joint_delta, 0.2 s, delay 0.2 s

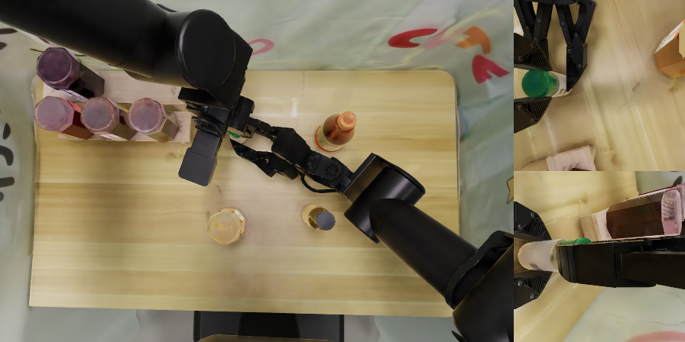R joints -11 -10 55 -39 -4 -27 15, 290 73 30, 39 78 -50, 89 -45 0, 36. L joints -86 11 -146 -90 -28 -9 -33, 294 79 92, -1 -1 -100, 31 95 -1, 32. Camera 161 4 785, 7 4 -100, 3 -100 -4

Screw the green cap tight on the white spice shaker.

R500500500500500500500464 L504480515534344375542468
